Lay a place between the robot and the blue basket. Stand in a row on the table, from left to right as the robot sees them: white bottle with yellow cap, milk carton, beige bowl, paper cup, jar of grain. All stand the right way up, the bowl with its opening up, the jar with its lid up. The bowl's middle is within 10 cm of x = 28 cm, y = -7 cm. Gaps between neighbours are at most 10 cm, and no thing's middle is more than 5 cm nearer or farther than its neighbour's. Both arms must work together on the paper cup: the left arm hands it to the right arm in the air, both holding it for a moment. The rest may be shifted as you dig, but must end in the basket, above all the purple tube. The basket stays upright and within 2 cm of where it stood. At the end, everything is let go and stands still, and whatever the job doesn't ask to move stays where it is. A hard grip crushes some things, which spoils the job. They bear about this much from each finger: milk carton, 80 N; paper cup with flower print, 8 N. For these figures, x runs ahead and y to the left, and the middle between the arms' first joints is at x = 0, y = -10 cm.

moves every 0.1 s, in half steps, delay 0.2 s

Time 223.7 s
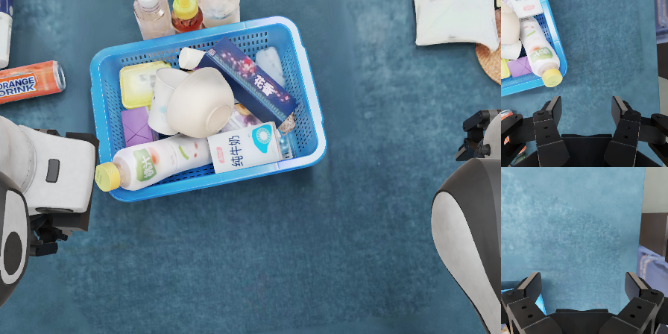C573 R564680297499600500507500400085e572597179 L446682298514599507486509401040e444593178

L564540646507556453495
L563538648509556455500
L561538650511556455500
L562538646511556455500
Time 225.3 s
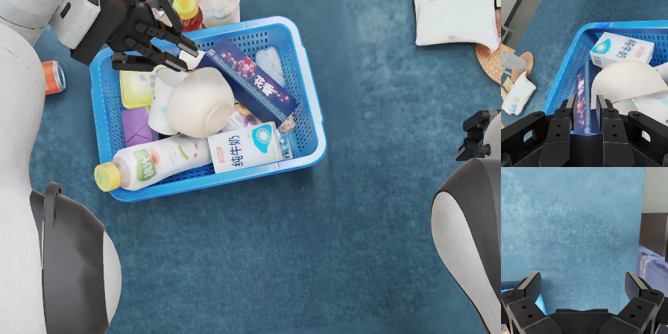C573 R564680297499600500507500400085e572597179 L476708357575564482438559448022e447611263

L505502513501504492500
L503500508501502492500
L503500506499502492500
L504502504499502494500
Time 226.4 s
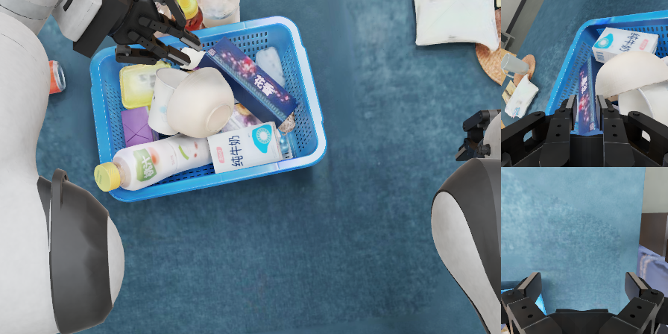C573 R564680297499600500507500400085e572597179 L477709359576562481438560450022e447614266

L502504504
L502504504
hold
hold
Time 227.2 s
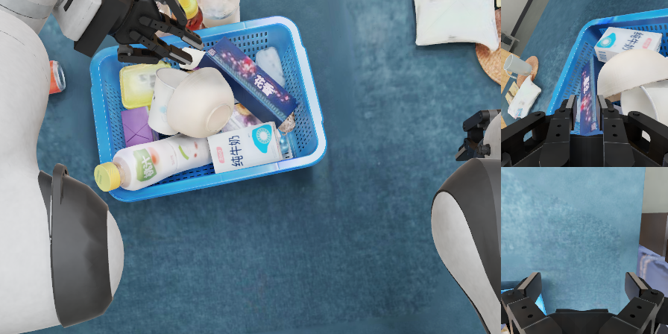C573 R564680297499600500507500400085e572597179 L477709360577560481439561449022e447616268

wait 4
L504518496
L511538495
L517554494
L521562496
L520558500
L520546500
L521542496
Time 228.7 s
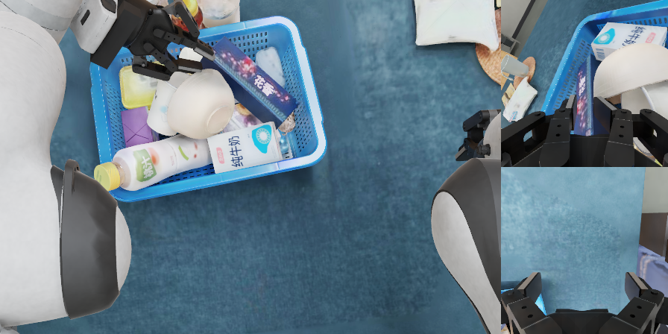C573 R564680297499600500507500400085e572597179 L482717359578559480440562449022e448619270

L517538492
L521542490
L519542490
L517542490
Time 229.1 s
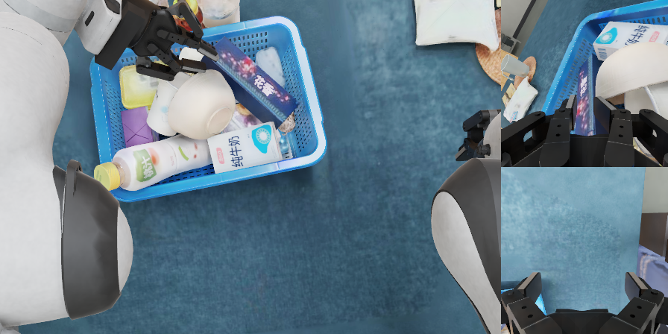C573 R564680297499600500507500400085e572597179 L483717359579559480441563449022e448619270

L511540489501502506500
L509540489501502506500
L509540489501502506500
L509540489501500506500
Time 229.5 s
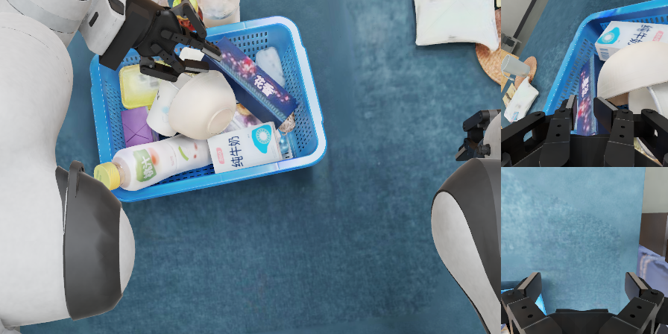C573 R564680297499600500507500400085e572597179 L484717359579559481441563450022e448619270

L509540489501500506500
L509540489501500506500
L509540489501500506500
L509540489
L509540489
L507540489
L507540489
L507540489
L507540489
L507540489
L507540489
L507540489
L507540489499500506500
L507540489501500506500
L507540489499500506500
L507540489501500506500
L507540489501500506500
L507540489501500506500
L502520496500500504500
L498500502500500500500
L487492507498504504500
L477484511495508507500
L470484513493512509500
L467492510490512513500
L467502510488510513500
L475510507490508513500
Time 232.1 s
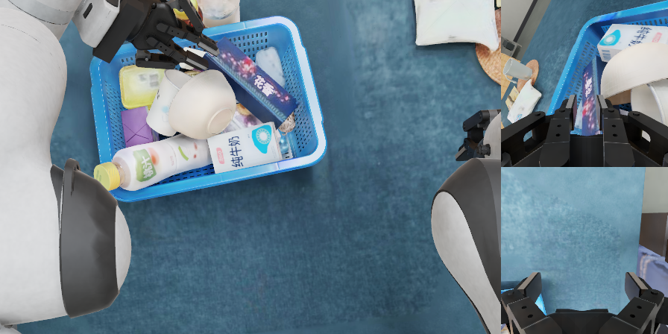C573 R564680297499600500507500400085e572597179 L482713361578558478439563452022e447620270

L480520502493506511500
L480524498493504511500
L481526494493504509500
L481522494495504509500
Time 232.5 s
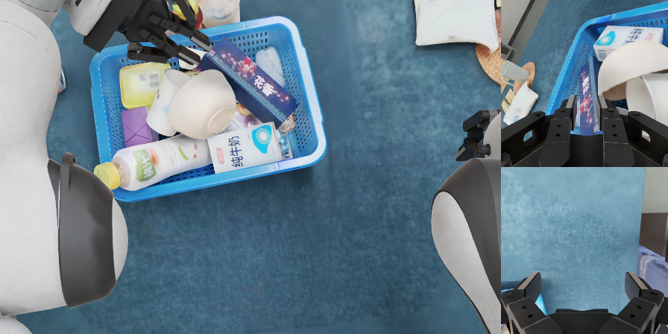C573 R564680297499600500507500400085e572597179 L480714361577559475437561452022e446622272

L482516496495502509500
L484512498497502510500
L486508498497504510500
L488508499497504510500
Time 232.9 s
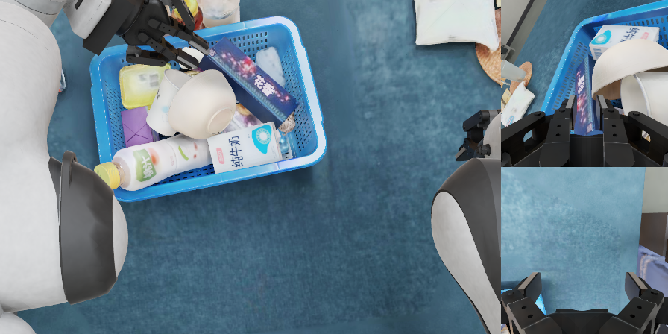C573 R564680297499600500507500400085e572597179 L479715361577559474437560451022e446622272

L488508497497504510500
L488510497497504510500
L488510497495502509500
L488510497495502509500
L488510497495502507500
L488510497495502507500
L488510497495502507500
L488510497497502510500
L490510497497502510500
L492508499497502508500
L492506499497502508500
L492506499497502508500
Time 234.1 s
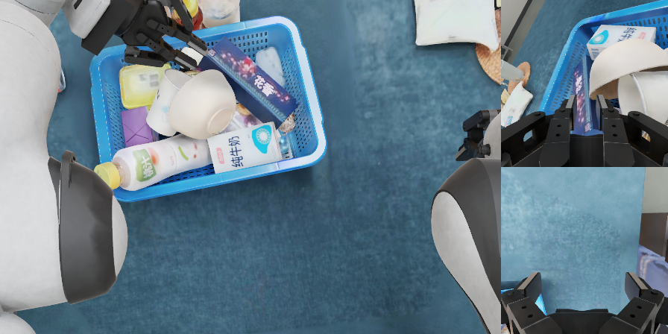C573 R564680297499600500507500400085e572597179 L478716361576560474436560452022e446622273

L492506499497502508500
L494506499497502508500
L494506499497502506500
L496506502497500506500
L496506500
L496506500
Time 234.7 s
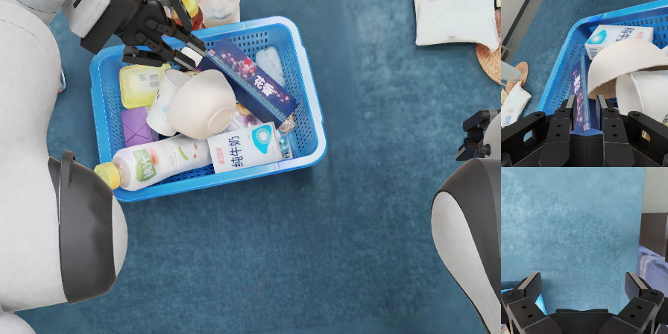C573 R564680297499600500507500400085e572597179 L478716361575560473435559452022e446622273

L496506500
L496506500
L496506500
L498504502
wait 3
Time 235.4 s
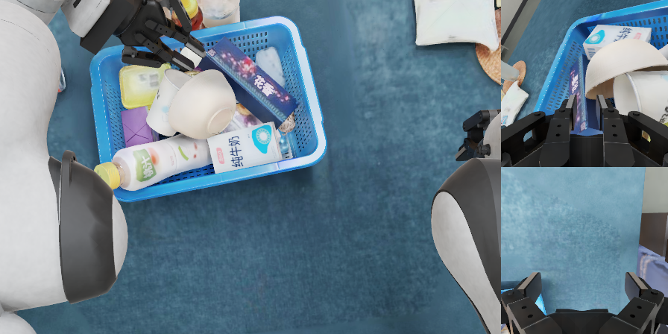C573 R564680297499600500507500400085e572597179 L477716361574561473434558451022e446622273

hold
hold
hold
hold
hold
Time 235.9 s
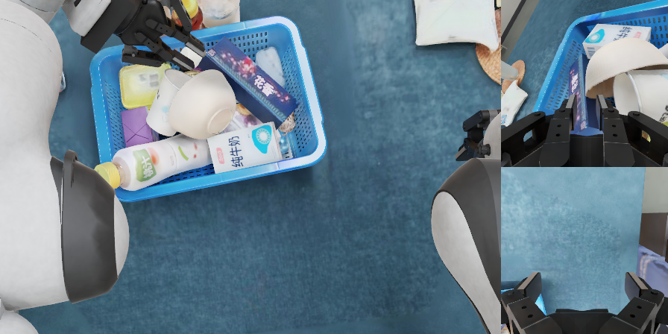C573 R564680297499600500507500400085e572597179 L478716361574562472434557451022e446623273

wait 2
L513510495500500502500
L525520493498502502500
L523520493
L527526491
L527526493
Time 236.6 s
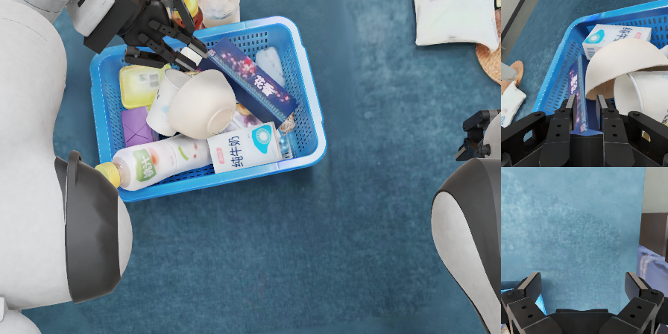C573 R564680297499600500507500400085e572597179 L480718360573562471433556451022e447623273

L521520496502498502500
L521518494
L519516494
L519514492
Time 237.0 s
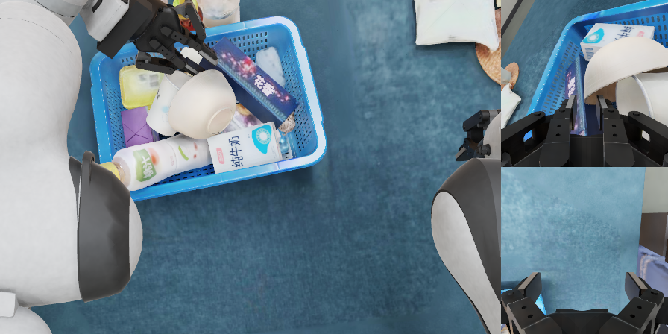C573 R564680297499600500507500400085e572597179 L482721359572562470432555452022e449624274

L519514492
L519514492
L521514492
L519510492
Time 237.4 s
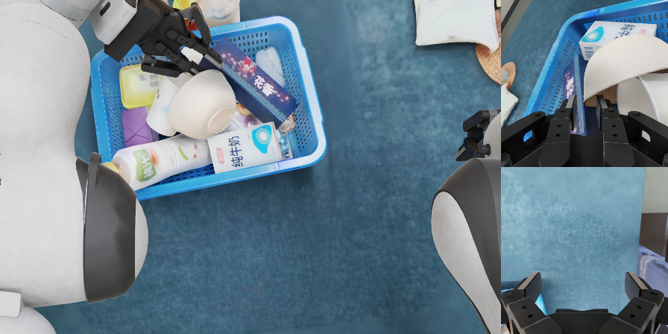C573 R564680297499600500507500400085e572597179 L484723359571563469431554452022e450624274

L517508494
L513508493
L511506495
L509506495
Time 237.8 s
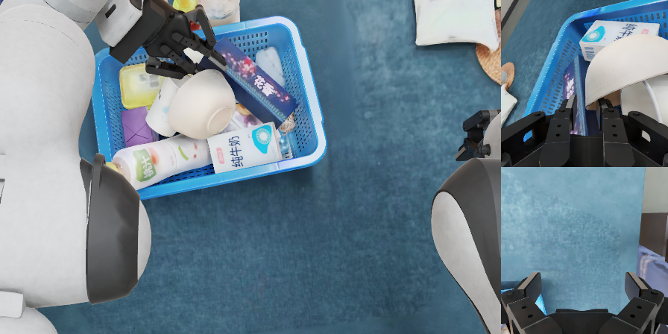C573 R564680297499600500507500400085e572597179 L485723358571563469431554452022e450624274

L509506495
L509506495
L509506495
L507504495
L505502494
L501498494
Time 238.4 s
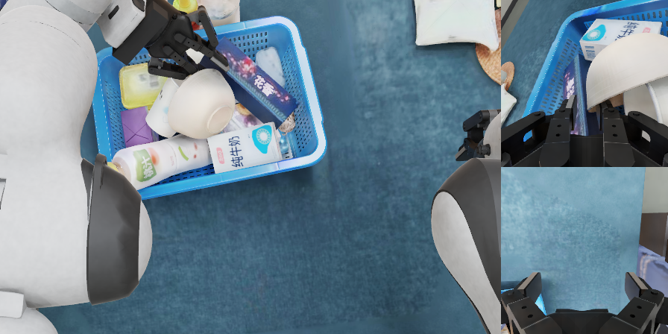C573 R564680297499600500507500400085e572597179 L486724358571564470431554452022e451624274

L501498494
L501498494
L501498494
L501498494
L501498494
L501498494
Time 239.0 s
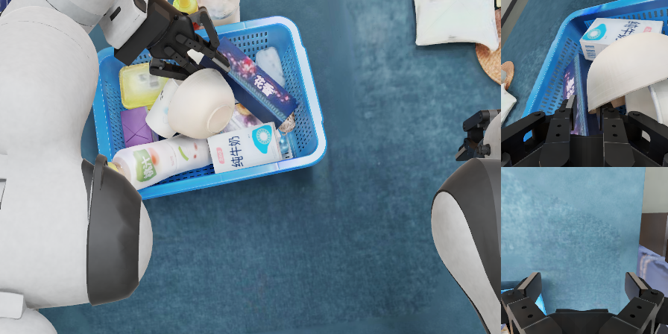C573 R564680297499600500507500400085e572597179 L486724358571564470431554452022e451624274

L501498494
L500498496
L502498496
hold
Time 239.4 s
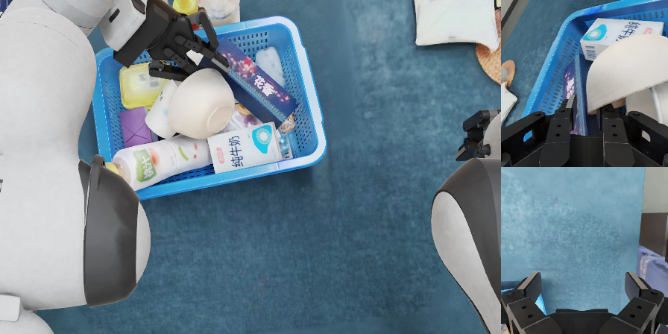C573 R564680297499600500507500400085e572597179 L486724358572563471432555451022e450624273

hold
hold
L502498500500500498478
L502498500502500498478
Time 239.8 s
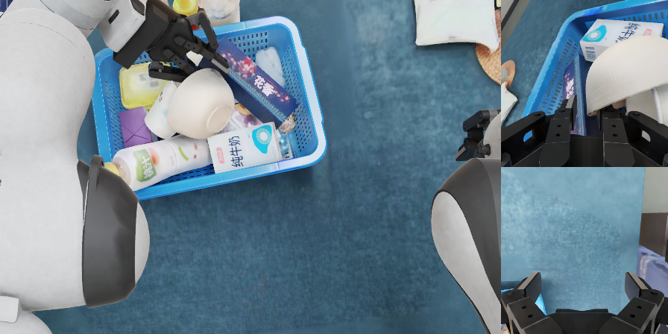C573 R564680297499600500507500400085e572597179 L486724358572563471432555451022e450623273

L502498500502500498481
L502496504502502498492
L502496504502502498492
L502496504502502498492
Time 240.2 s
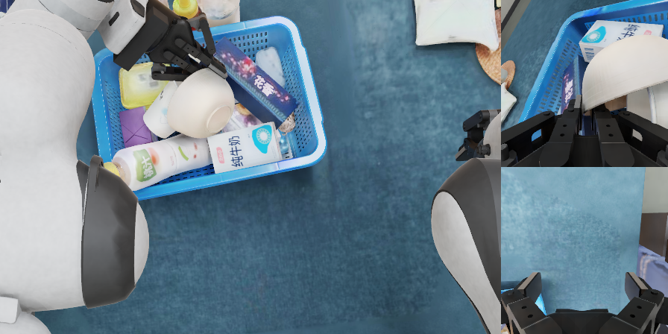C573 R564680297499600500507500400085e572597179 L486725357572563471432554450009e450623273

L502496504
L502496504
L502496504
L502496504
L502496504
L502496504
L504478500
L508460497
L511440491500498500492
L512422487496496502492
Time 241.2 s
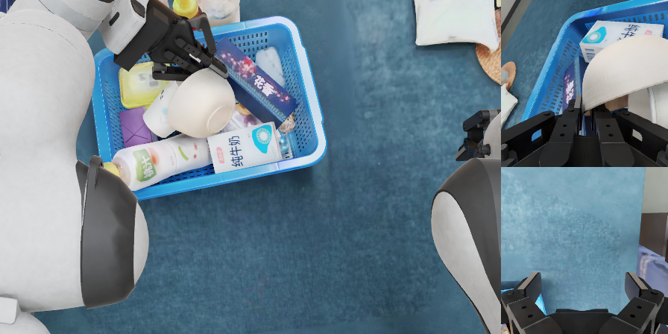C573 R564680297499600500507500400085e572597179 L487724357572563471432556452009e450622272

L515396476473476509492
L520376462450458516492
L519386444431444522492
L516404429423436525492
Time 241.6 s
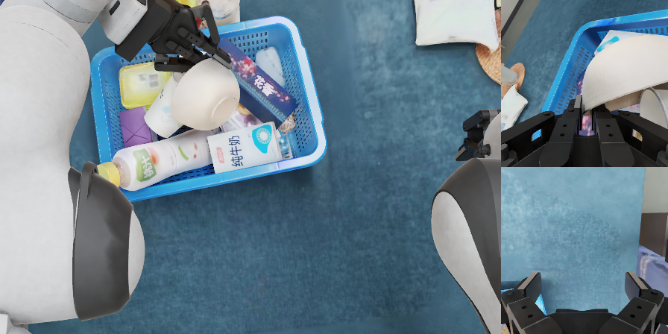C573 R564680297499600500507500400085e572597179 L489713357573562472436551443009e450617268

L508440412418434527492
L499468401416432527492
L496488397415430524492
L494496399415428524492
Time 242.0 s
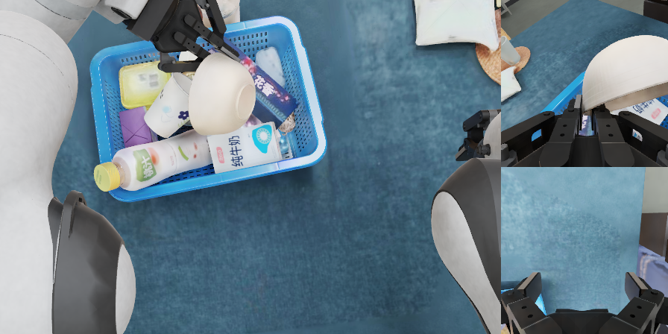C573 R564680297499600500507500400085e572597179 L492702348575560472454516413009e450609260

L495498401416428527492
L497496401416428527492
L499494403418428527492
L499490403419428525492
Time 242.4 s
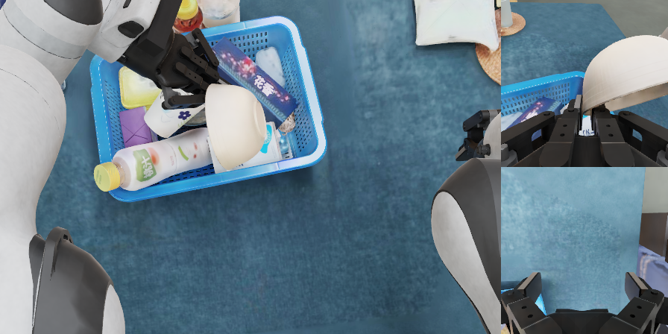C573 R564680297499600500507500400085e572597179 L491703335576558472485473405009e450602251

L499492401419428525492
L497492401417428525492
L497496401417428525492
L497496401415430522492
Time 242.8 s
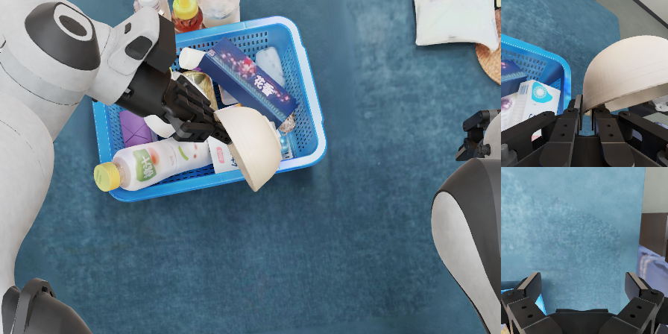C573 R564680297499600500507500400085e572597179 L491704322578557474521438425009e448596242

L500500399415430520492
L500502399415430520492
L500506397415432520492
L500506397413432520492
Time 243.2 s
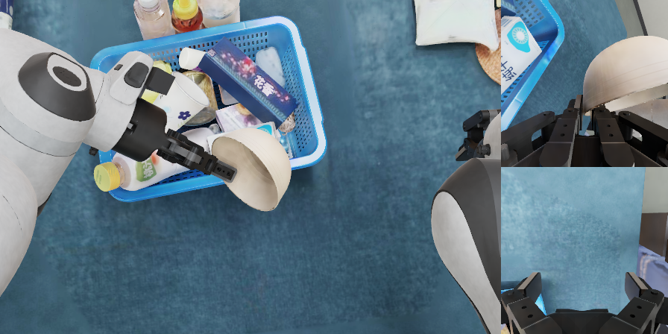C573 R564680297499600500507500400085e572597179 L491706308579556476548418468009e446592233

L500506397413432518492
L500506399413432518492
L500508399416432516492
L500510399416432516492
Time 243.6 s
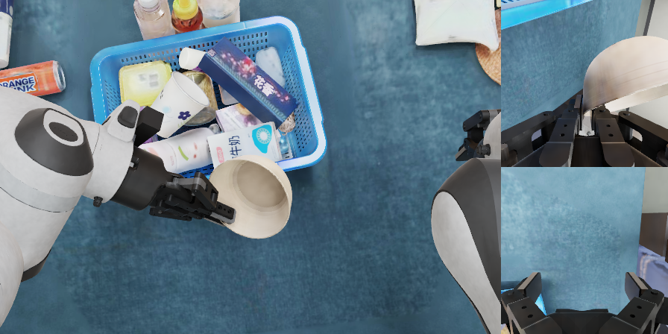C573 R564680297499600500507500400085e572597179 L491710293581555477559422521009e444590224

L499524401416432516492
L499538403414432516492
L499568421426440514492
L499592439436450511492
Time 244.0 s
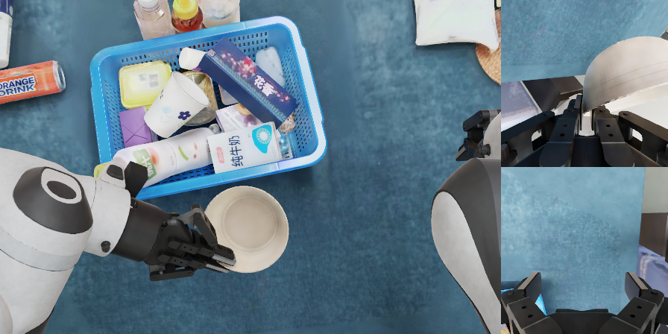C573 R564680297499600500507500400085e572597179 L490715279582553480551446567009e442589217

L500602462453464509492
L500610480461476508492
L501606494471486507492
L502600502479492504492
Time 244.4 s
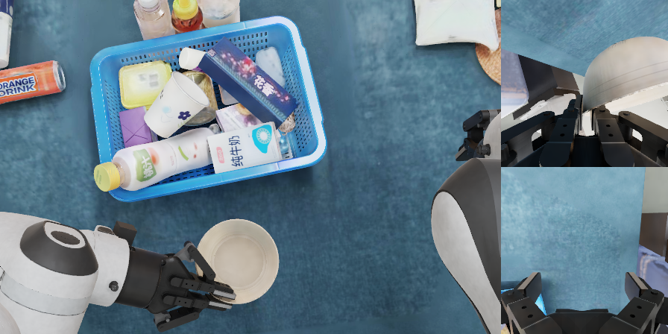C573 R564680297499600500507500400085e572597179 L490727269584552486535467588009e443590222

L503588510488496503492
L502578514492498501492
L502564516
L504554517
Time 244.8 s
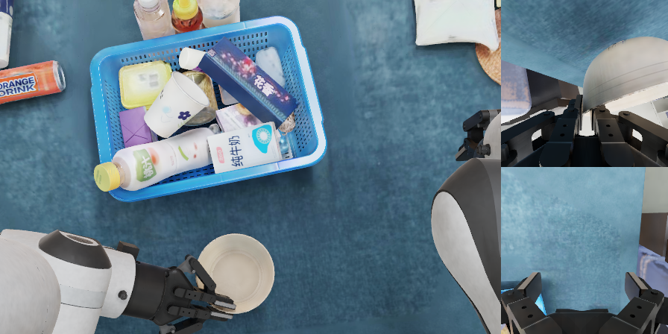C573 R564680297499600500507500400085e572597179 L490739268584552485532474591009e448594236

L504536515
L504522515
L507512513
L506506515
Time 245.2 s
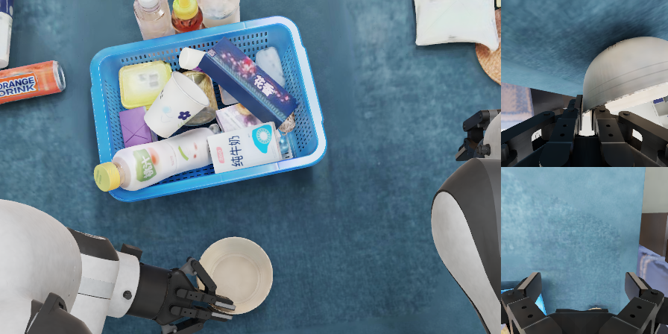C573 R564680297499600500507500400085e572597179 L490745268583553484533475591009e450598244

L505506513
L505506513
L505506511
L505506511
L505506511
L505506511
L505506511
L505506511
L505506509
L502506504
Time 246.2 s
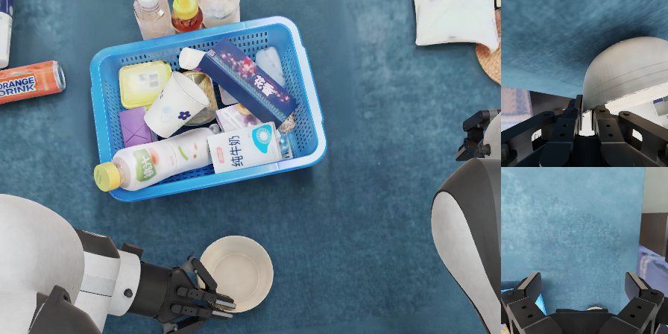C573 R564680297499600500507500400085e572597179 L490745269584552485533475591009e450598246

L500506502
L500506500
L500506500
L500506500498500502514
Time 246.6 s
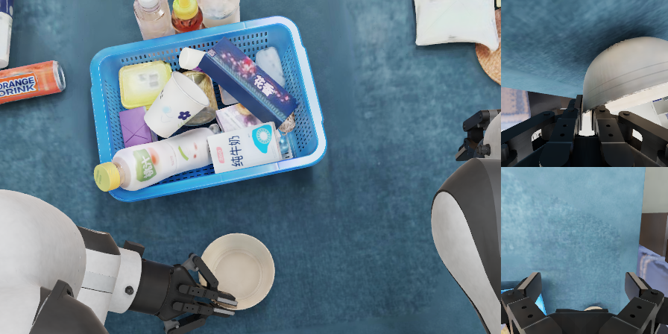C573 R564680297499600500507500400085e572597179 L491745270584552484532475591009e451599246

L500506500498500502514
L500506500498500502514
L500504500
hold
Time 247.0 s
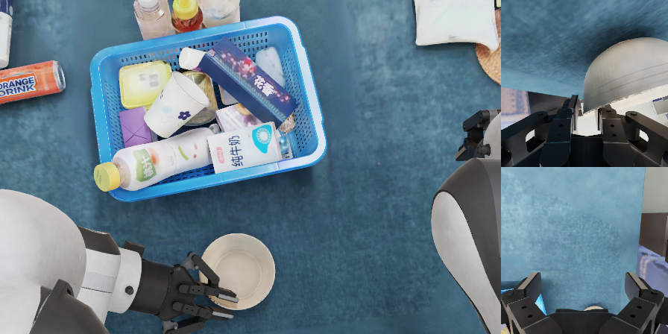C573 R564680297499600500507500400085e572597179 L491746270584552484532475591022e451599246

hold
hold
hold
hold
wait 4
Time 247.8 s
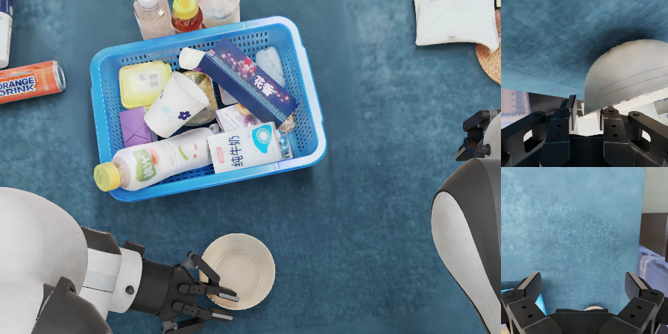C573 R564680297499600500507500400085e572597179 L491746270584552484533475591022e451599247

L477478505
L457456509
L444422514508506497540
L440390515517512492540
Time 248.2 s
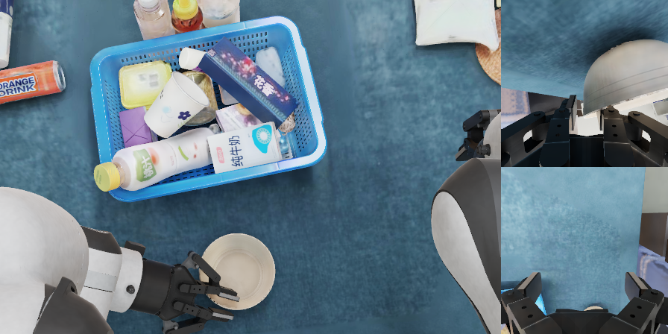C573 R564680297499600500507500400085e572597179 L490746270584552484532477592022e450598245

L456350519534522482540
L470326517547530473540
L482314514558536470537
L487314509564540469525
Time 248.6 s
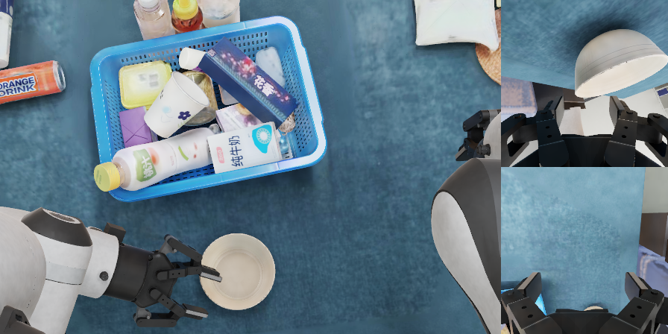C573 R564680297499600500507500400085e572597179 L483732275585550481539465585060e445594235

L485322510570544472513
L480330514571546474500
L471362543578552487500
L462392568584554502500
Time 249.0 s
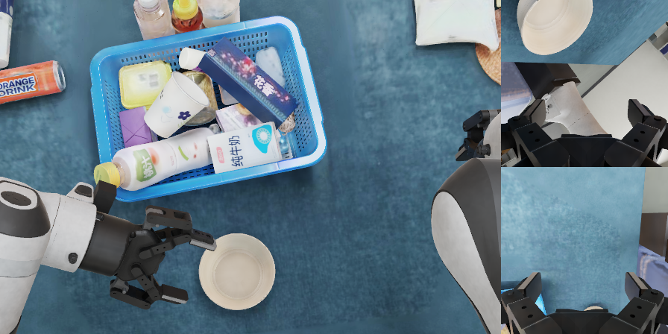C573 R564680297499600500507500400085e572597179 L483706279588543479546435561085e440589217

L454440599584552520500
L452478617583548534500
L455508630580544543500
L454528636579542547500
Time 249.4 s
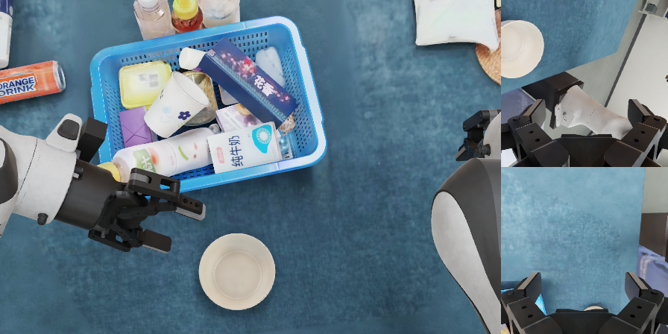C573 R564680297499600500507500400085e572597179 L478693294581555481558421519085e439588210

L452536639577542549500
L447542645575542549500
L445540647575540551500
L443536648575540551500
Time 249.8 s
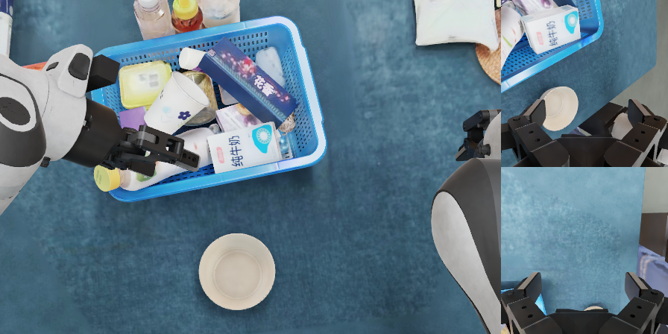C573 R564680297499600500507500400085e572597179 L474696315564577496574437478085e441588214

L448542639571538550500
L451548629565536550500
L465566597551530544500
L476582572538524539500
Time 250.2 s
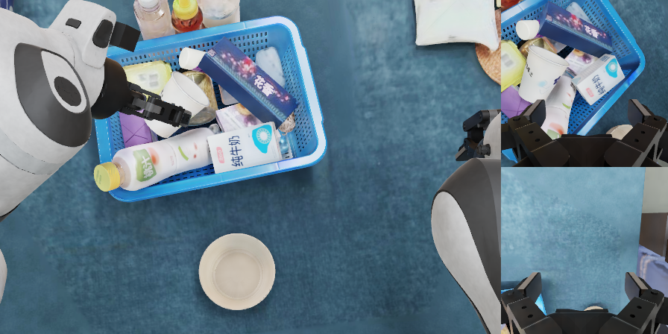C573 R564680297499600500507500400085e572597179 L468701337545587518580470448085e445590223

L487582545527518531500
L493578529519512524500
L492558519514508518500
L490542515511506513500
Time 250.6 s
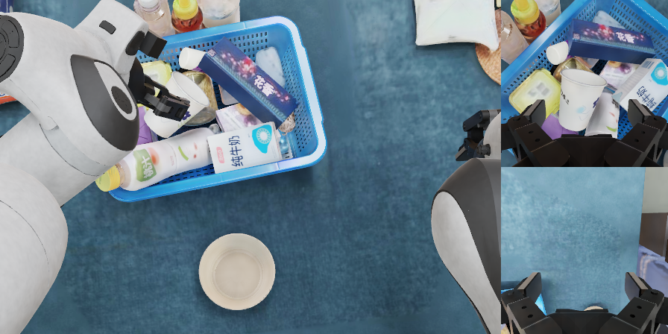C573 R564680297499600500507500400085e572597179 L467713345532590529578492437085e449592232

L487520511509506509500
L485502508507504505500
L485492508506504503500
L485490508506504503500
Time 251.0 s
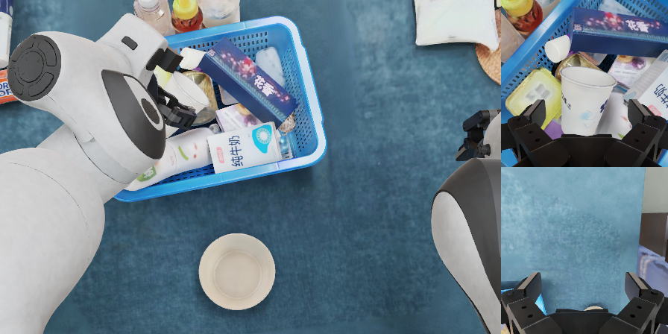C573 R564680297499600500507500400085e572597179 L468720346528591530577497436085e452594237

L485490508506504503500
L485490506506504503500
L485492506506502503500
L485492506506502503500
L485492506506502503500
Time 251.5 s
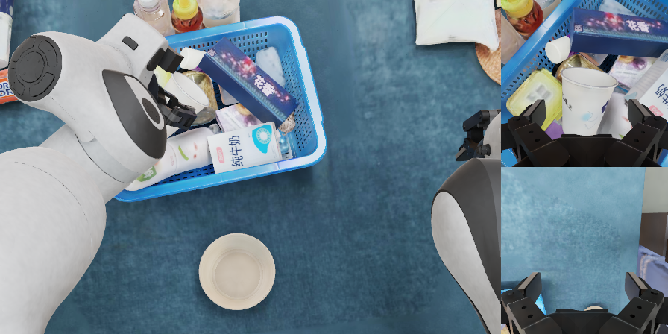C573 R564680297499600500507500400085e572597179 L468720346528591531577498436085e452594237

L485492504504502502500
L485492504504504502500
L487492505504504502500
L487492505504504502500
L487492505504504502500
L487492505504504502500
L487492505504504502500
L485492504
L486494502
L488496501
L492496499
